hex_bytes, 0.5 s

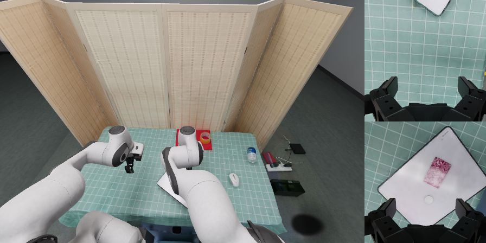R 26 819 422, 1 100 0, 24 -1 -97, 85. L -292 820 425, 0 100 0, -3 0 -100, 84. Camera 1063, 0 72 70, 100 0 0

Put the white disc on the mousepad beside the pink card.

done
